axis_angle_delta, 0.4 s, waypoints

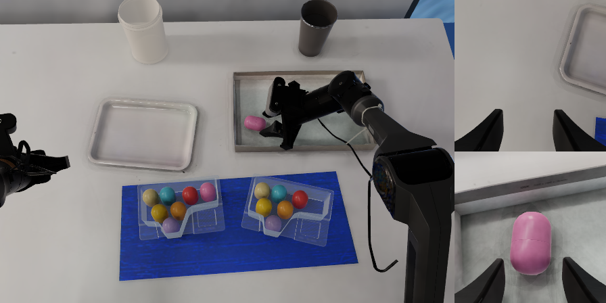R 467 -83 26, 11 64 -76, 99 -17 0, 45. L 294 361 187, 51 15 -85, 22 -98 -4, 39. Camera 9 1 855, 42 1 -91, 0 -100 -1

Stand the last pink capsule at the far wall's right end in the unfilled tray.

right position: 0.0 0.2 -0.2; rotation: 0.60 0.40 0.69 0.6; gripper: 3.2
left position: 0.1 -0.1 0.1; rotation: -0.11 -0.86 -0.49 0.3; gripper: 3.9
